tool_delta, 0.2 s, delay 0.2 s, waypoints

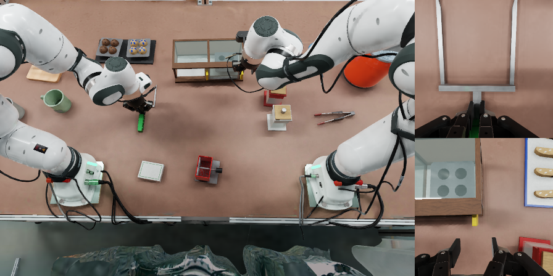R 162 887 644, 0 97 25, 100 0 2, 50. L -312 1021 519, 0 100 1, 100 0 -2, 12. Camera 1034, -1 93 36, 100 1 0

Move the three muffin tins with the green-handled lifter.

R500499501500500500499 L524490475500500499488
